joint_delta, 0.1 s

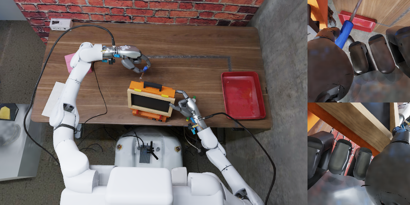R joints -92 -51 -7 -116 29 27 -7, 408 -127 230, 24 96 17, -94 19 26, 65, tips -27 -119 250, -26 -198 252, -3 -137 150, 18 -140 143, 34 -152 127. L joints 5 34 39 -66 -14 -37 -50, 535 19 312, -47 -56 -68, 75 -66 3, 14, tips -42 154 234, -42 177 235, -19 146 142, 0 150 132, 19 159 122. Camera 29 -29 1306, 32 0 -95, 3 -100 1

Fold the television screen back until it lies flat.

R500500500500500500500501 L464502505544544437483486t500500500i500499500
